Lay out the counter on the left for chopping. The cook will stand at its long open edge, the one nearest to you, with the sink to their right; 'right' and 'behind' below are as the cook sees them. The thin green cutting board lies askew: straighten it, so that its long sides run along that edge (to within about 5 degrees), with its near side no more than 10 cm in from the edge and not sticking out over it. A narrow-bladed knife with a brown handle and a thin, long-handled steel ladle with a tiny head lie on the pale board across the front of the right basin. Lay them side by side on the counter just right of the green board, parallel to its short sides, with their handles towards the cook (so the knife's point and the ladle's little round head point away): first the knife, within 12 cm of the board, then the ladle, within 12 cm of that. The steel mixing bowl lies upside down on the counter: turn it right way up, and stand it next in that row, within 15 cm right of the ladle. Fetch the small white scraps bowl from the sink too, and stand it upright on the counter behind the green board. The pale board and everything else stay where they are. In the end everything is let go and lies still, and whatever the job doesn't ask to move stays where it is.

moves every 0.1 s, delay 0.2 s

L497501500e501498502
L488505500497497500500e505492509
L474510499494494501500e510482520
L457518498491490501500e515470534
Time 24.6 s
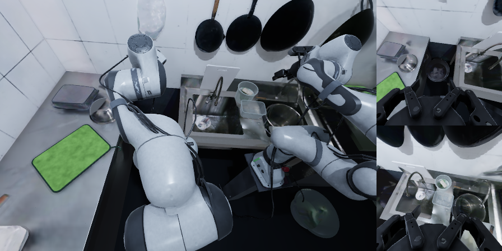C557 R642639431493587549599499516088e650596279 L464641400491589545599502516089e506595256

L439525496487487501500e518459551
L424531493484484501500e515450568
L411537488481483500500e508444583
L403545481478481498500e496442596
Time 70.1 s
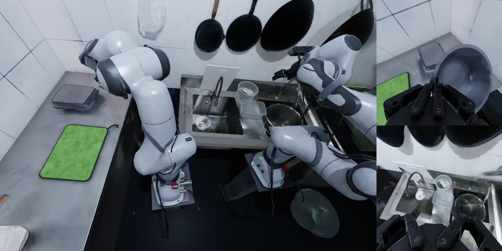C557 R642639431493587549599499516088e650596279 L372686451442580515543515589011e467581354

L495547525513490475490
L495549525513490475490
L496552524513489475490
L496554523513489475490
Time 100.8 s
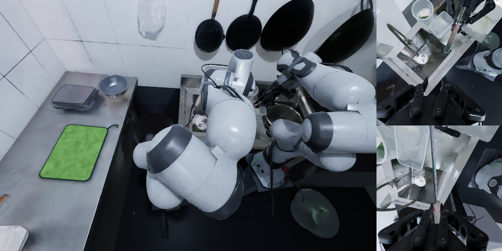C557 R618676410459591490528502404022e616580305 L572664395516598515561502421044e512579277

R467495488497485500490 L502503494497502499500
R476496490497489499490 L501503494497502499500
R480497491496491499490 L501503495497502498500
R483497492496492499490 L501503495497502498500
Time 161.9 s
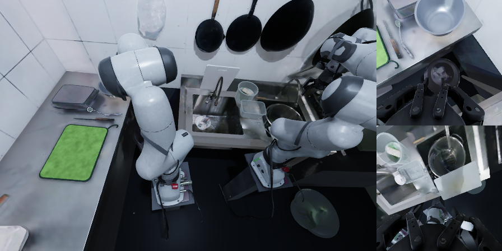C557 R689654410493598484590500457085e630570321 L439709446476597508557508582043e474576349

L604518513498556507500e535501512
L606518506498556507500e536501509
L607517498499557507500e537501507
L606516490499556507500e537501504
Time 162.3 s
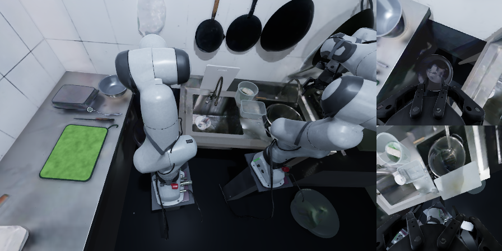C557 R689654410493598484590500457085e630570321 L471715452478596518591514540043e484576353

L604516482499556507500e536501501
L600515475499554506500e535501498
L595513469500553506500e534501496
L588512464500550505500e532500494
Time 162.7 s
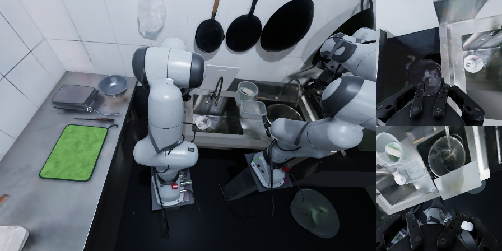C557 R689654410493598484590500457085e630570321 L505719449485595527597520484043e495576354

L581511461501547505500e530500492
L573510459501544504500e527500491
L564508459501541504500e524500491
L554507461501537503500e521500491
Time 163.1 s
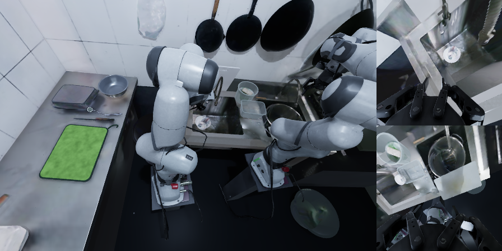C557 R689654410493598484590500457085e630570321 L534723438495595531576524440043e504576352

L545506464501532503500e518500491
L535505469501526502500e515500492
L526504476501521502500e512500494
L517503484501515501500e508501496
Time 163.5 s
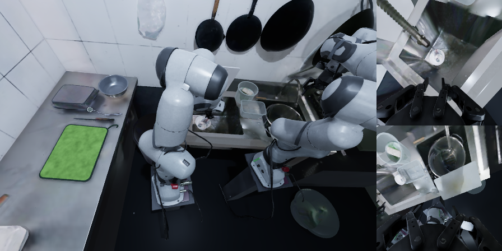C557 R689654410493598484590500457085e630570321 L551725426503595532550526417043e510576349

L508502492501509500500e505501498
L503501497500505500500
L500501499500504500500
hold
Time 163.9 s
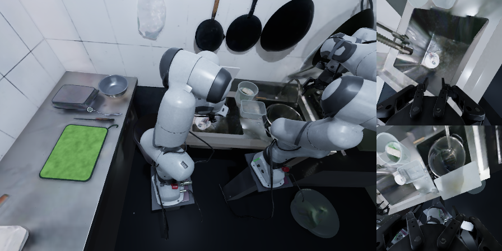C557 R689654410493598484590500457085e630570321 L557725421506595531538527412043e513576347

hold
hold
hold
hold
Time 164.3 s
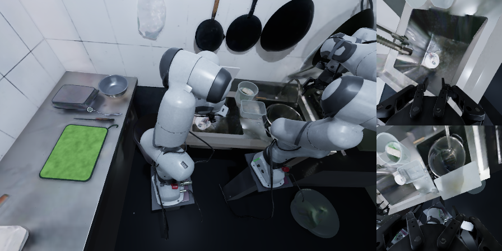C557 R689654410493598484590500457085e630570321 L557725422506595531536527411043e513576347

hold
hold
hold
hold
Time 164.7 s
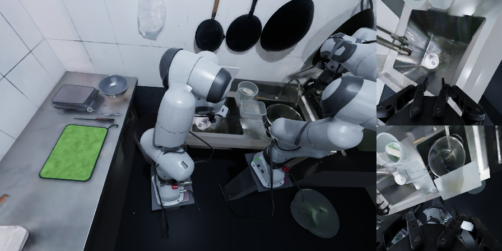C557 R689654410493598484590500457085e630570321 L557725421507595531535527410043e513576348

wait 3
L506514504
L511528508501499499500
L515541512
L520550515
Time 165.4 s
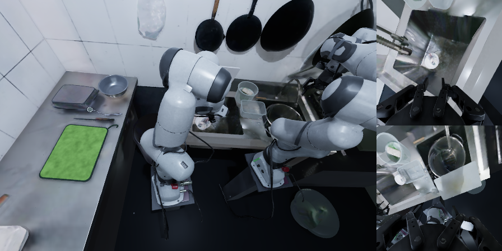C557 R689654410493598484590500457085e630570321 L557726421507595531536527410043e513576348

L523555519501500500500
L523556521
L521556524
L519556526502500500500
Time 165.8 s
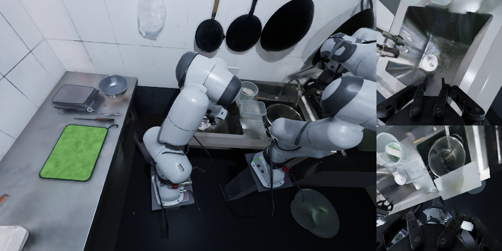C557 R689654410493598484590500457085e630570321 L560737423509595531537526411043e526585354

L517554529e550561519
L516553530503499499500
L515553530
L515554529e529559518
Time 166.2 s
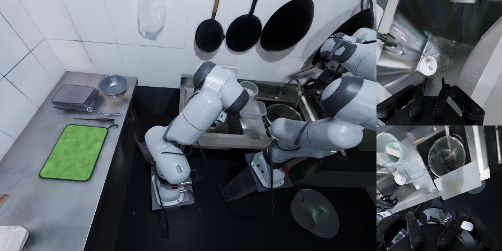C557 R689654410493598484590500457085e630570321 L564750429510594532537526411043e540599359

L514554527503500501500e523557519
L513555526
L512556521501501501500
L510557519
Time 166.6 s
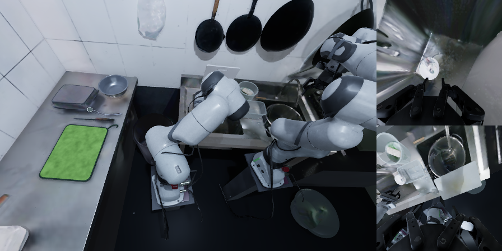C557 R689654410493598484590500457085e630570321 L566763437509593535538529412043e548613364

L509543516
L509540515500500501500
L509537513
L509536512500499502500
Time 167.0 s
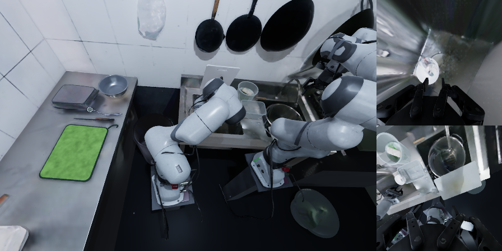C557 R689654410493598484590500457085e630570321 L567776441507593535537530412043e550625368

L507530509
L506528508
L505525507
L504523507500498502500
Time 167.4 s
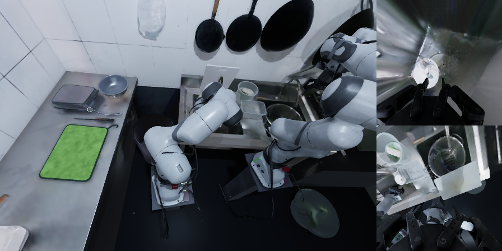C557 R689654410493598484590500457085e630570321 L568783444507593535536531412043e550632370

L503522506499498502500
L504521505499498502500
L504519504
L503519504499498502500
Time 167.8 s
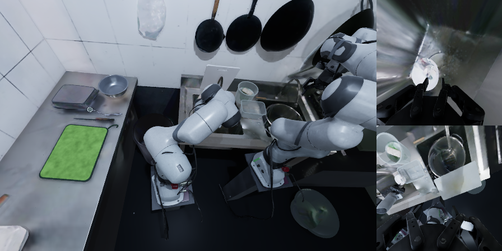C557 R689654410493598484590500457085e630570321 L568787445505593535536531412043e550636372

L503519504
L504516503
L504513502
L503511501
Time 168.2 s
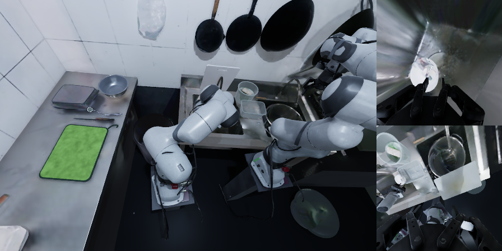C557 R689654410493598484590500457085e630570321 L568790446504594535537531412043e549638373

L503509501
L503509501
L503508501
L503509500
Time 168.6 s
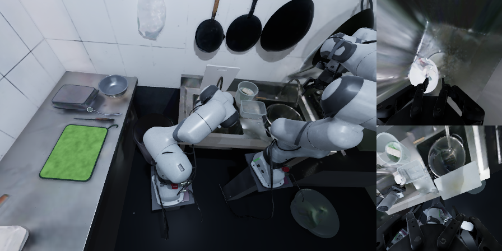C557 R689654410493598484590500457085e630570321 L568791446504594535537531412043e549639373

L502509500
L502509500
L502509500
L502509500
L503508500
L503507500
L502505500
L501503500
L500503500
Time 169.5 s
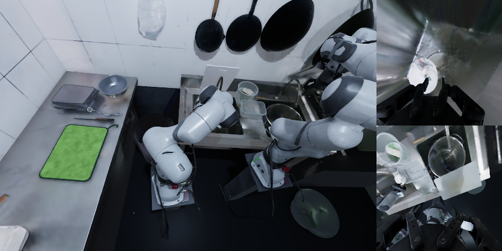C557 R689654410493598484590500457085e630570321 L569792446503594535537531413043e549640374

L501502500
L501502500
L501502500
L500502500
L500502500
L500502500
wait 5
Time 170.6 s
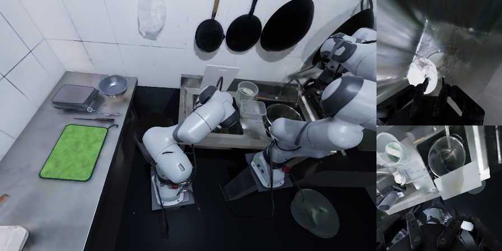C557 R689654410493598484590500457085e630570321 L569793446503594534538531413043e549640374

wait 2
L500511503499498502500
L499520506498496504500
L500520507498496503500
L500522508498497502500
L499521509499497502500
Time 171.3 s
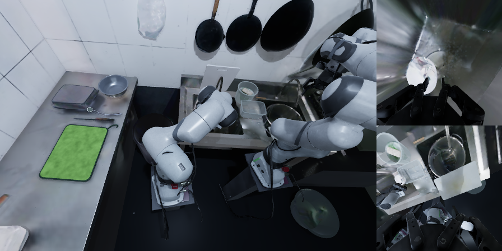C557 R689654410493598484590500457085e630570321 L568796447499594533539531413043e547642376

L499520508499497502500
L501518507499498502500
L502513505
L502511504
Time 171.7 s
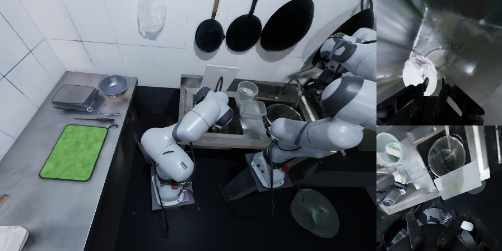C557 R689654410493598484590500457085e630570321 L567801449496595532542530414043e544646379

L501510504
L501511503
L500512503500499501500
L500512503
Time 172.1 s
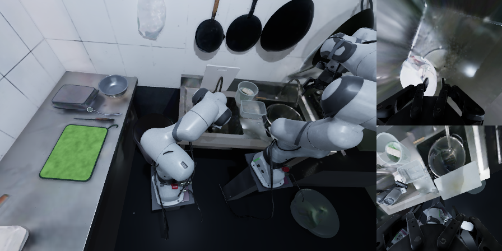C557 R689654410493598484590500457085e630570321 L568804450495595531542530415043e542649380

L501509502
L501506502
L501503501
L501502501
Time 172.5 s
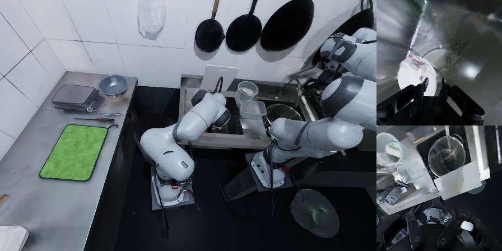C557 R689654410493598484590500457085e630570321 L568807451494595531543531415043e542651380

hold
hold
L500502499
L500502499
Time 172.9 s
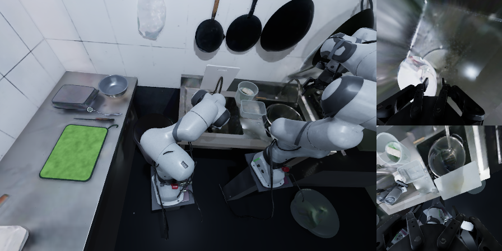C557 R689654410493598484590500457085e630570321 L568807451494595531543531415043e542652381

L500502499
hold
hold
hold
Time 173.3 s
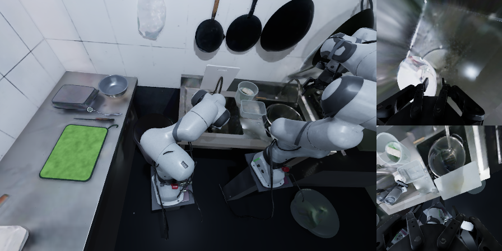C557 R689654410493598484590500457085e630570321 L568807451494595531543531415043e542652380

hold
hold
hold
hold
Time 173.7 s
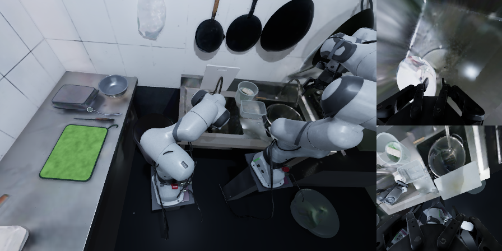C557 R689654410493598484590500457085e630570321 L568808451494595531543530415043e542652380

L500500500500500500460
L500500499500500500460
L500500499500500500461
L500500499500500500471
L500500500500500500480
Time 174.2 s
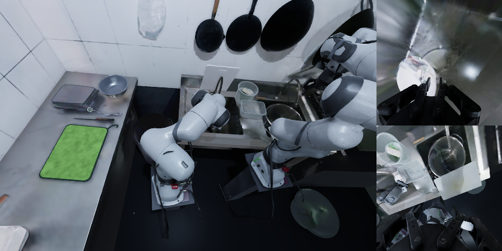C557 R689654410493598484590500457085e630570321 L568808451494595531543530415025e542652380

L500499500500500500490
L500499500500500500491
L500500499500500500491
L500500499500500500491
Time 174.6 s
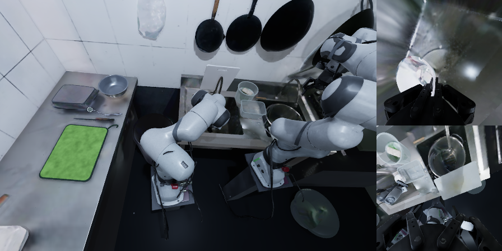C557 R689654410493598484590500457085e630570321 L568808451494595531543530415009e542652380

L500500499
L500500499
L500500499
L500500499
L500500499
L500500499
L500500499
L500500499
L500491496501502499491
L501482492501504498491
L502471488502506496491
L502461484502506495492
L501451482502505495492
L499443483503504495493
L498437483502504495493
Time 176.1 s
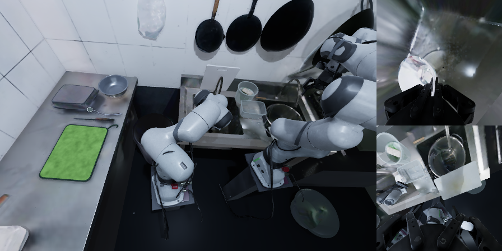C557 R689654410493598484590500457085e630570321 L569804449499594533539530413008e545649378

L497434482502503495493
L495434480500501496493
L494434479500500496493
L493435477499499496493
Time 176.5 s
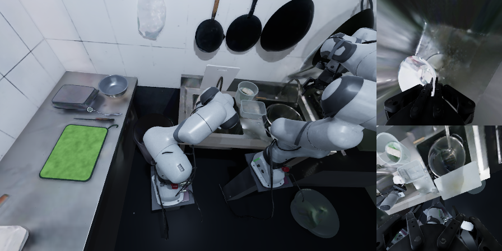C557 R689654410493598484590500457085e630570321 L570791446505593536536532412008e550640372

L492435476498499496493
L491436474498499496493
L491436473497498497493
L490437471497498497493e479433481
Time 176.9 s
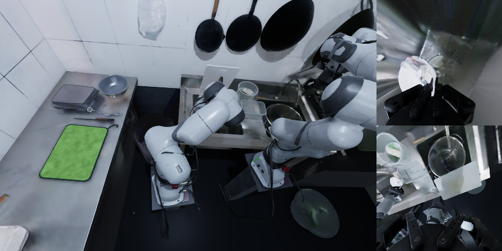C557 R689654410493598484590500457085e630570321 L570777442508593536535531412008e551628368

L490438469497498498493
L487439468
L485440466498500501493
L483440466
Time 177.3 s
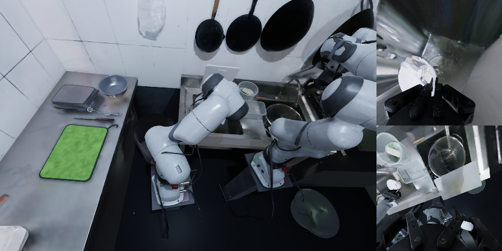C557 R689654410493598484590500457085e630570321 L569764437510593534537528412008e548614364

L482441466498500502493
L480442466e455436473
L478442467498501502493
L474442467e442439471
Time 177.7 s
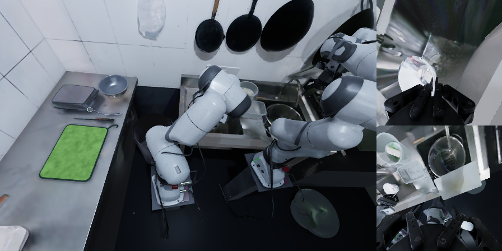C557 R689654410493598484590500457085e630570321 L566751430509594533537528411008e542600358

L471441468498500501493
L466440471499500501493
L462439474e422446463
L456439478
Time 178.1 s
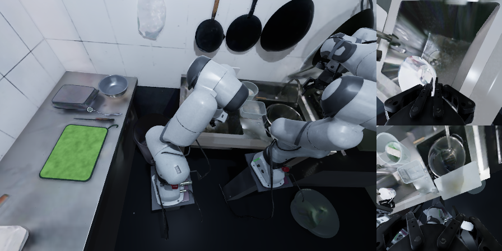C557 R689654410493598484590500457085e630570321 L560739422506595532534528410008e531587352

L451440480501500499493
L445441486
L441443491
L439444495501500498493
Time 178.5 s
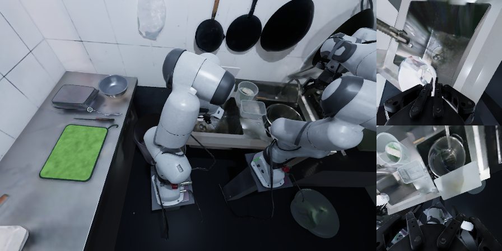C557 R689654410493598484590500457085e630570321 L549728419504595532534528411008e515576346

L438446497
L458459494
L479472491501500497493
L496484489501501497493
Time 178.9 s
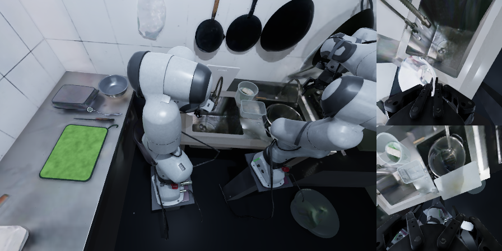C557 R689654410493598484590500457085e630570321 L528713422502595532535530411008e494569334

L504491490
L504494493
L503494496
L503493497
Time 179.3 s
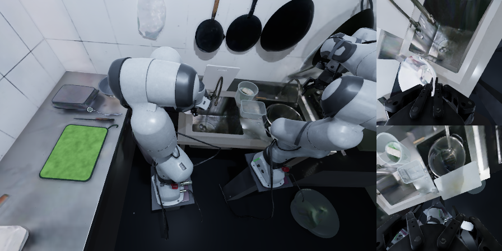C557 R689654410493598484590500457085e630570321 L525709420503595532535529411008e486568328

L503493498
L503493498
L503493498
L503493498
L503493498
L503493498
L502494498
L500496498
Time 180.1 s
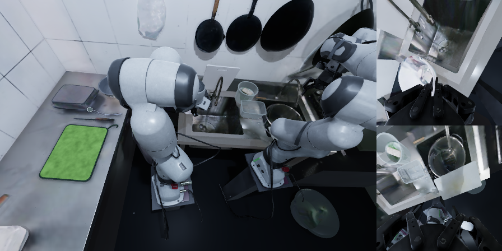C557 R689654410493598484590500457085e630570321 L525709420504594533535529411008e486568327

L499498498
hold
hold
L498501501
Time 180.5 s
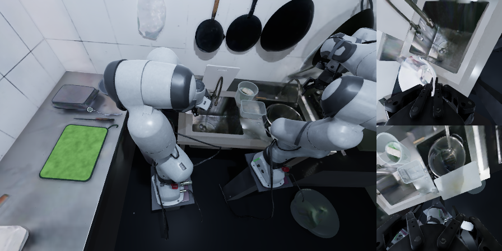C557 R689654410493598484590500457085e630570321 L526707419505594533534530411008e484568326

L498501501
L498501501
L498501501
L498501501
L498501501
L498501501
L499501501
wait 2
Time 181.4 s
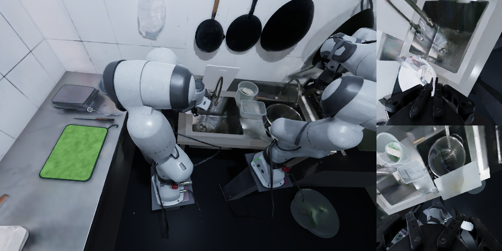C557 R689654410493598484590500457085e630570321 L525707419505594533534530411008e484568325

hold
L498501503e502500502
L492500508500498501493e503500503
L482498517501497502493e505500504
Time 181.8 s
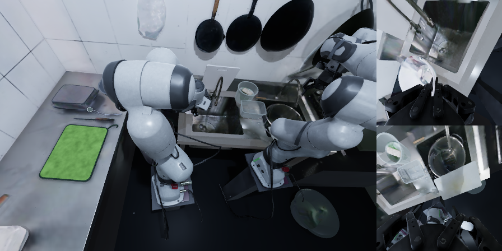C557 R689654410493598484590500457085e630570321 L525707419505594533535530411008e484568325

L469496527501495503493e507500506
L455494538501493505493e510500509
L442493545501492507493e513501513
L430492550501491508493e515501518
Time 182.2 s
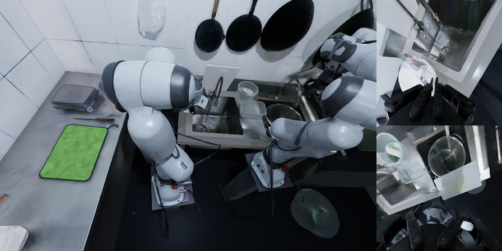C557 R689654410493598484590500457085e630570321 L521706421503594534537531412008e484568325

L419492552501489508493e516502523
L408493551500488509493e514504528
L397494549499488509493e512505532
L387494544498487509493e508507536
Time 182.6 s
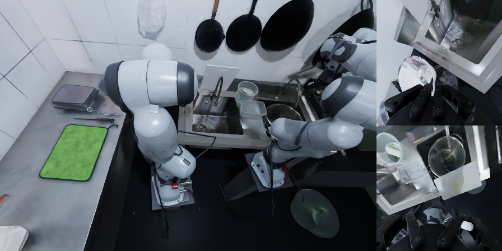C557 R689654410493598484590500457085e630570321 L498702435492593536546535419008e485568327

L377495538497486508493e504509540
L368496529496486508493e498511542
L360498519495486507493e490513543
L357500508495486506493e482515542
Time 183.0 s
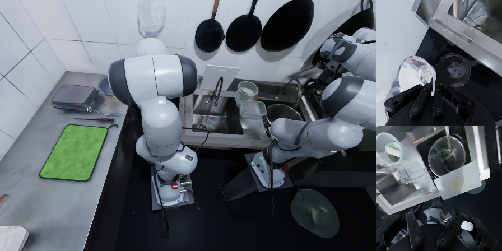C557 R689654410493598484590500457085e630570321 L463698445480592533556539427008e486569333

L356503497495486504493e473517541
L356506486495486502493e466520538
L358509475495486500493e459522534
L361512464496486499493e453524529
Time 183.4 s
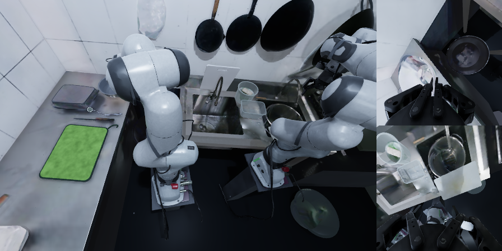C557 R689654410493598484590500457084e630570321 L419696444469592525565540436008e481572341

L365514454497487498493e447525522
L371516445498487497493e443527515
L377518437499488496493e441528507
L385519430501488495493e440529500
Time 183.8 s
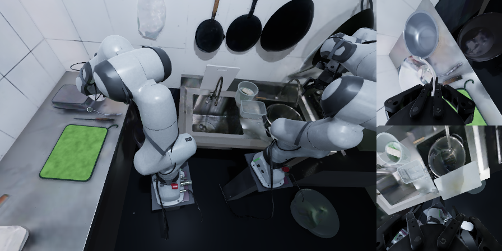C557 R689654410493598484590500457084e630570321 L376696429465592516575538446008e468577346

L393519426503489495493e441529493
L402519423504490495493e443530486
L411519422505491496493e447529481
L421519423506491496493e451529477
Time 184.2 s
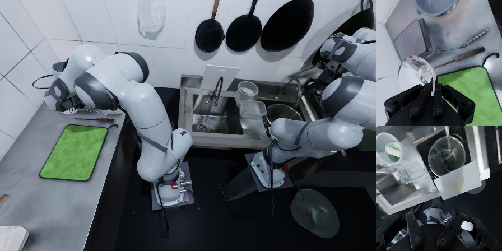C557 R689654410493598484590500457084e630570321 L341699402466593511584536459008e453583344

L431518426507492497493e455528475
L440517431508493498493e460527474
L449515438508495498493e466525474
L457514447507496499493e471523477
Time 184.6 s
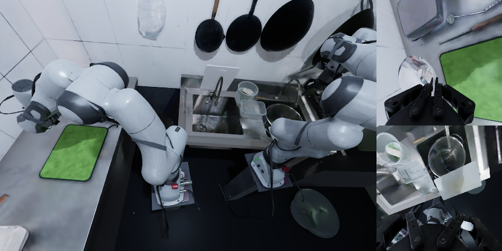C557 R689654410493598484590500457084e630570321 L318702374467594511589535471008e440588336

L465512458506497499493e476520480
L473511471506498499493e480518485
L481510486505500499493e485515491
L488509499504501500493e489512496
